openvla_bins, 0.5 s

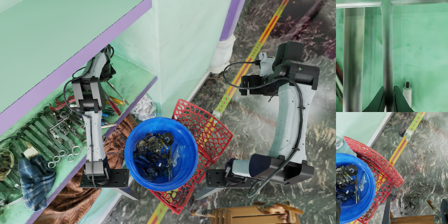R 326 -88 698, -1 2 100, 100 2 1, 98. L -356 -180 1042, -28 35 89, 75 -50 43, 8. Camera 868, 1 -49 -87

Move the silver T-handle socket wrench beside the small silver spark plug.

128 128 128 128 128 128 255 167 122 147 131 147 171 0
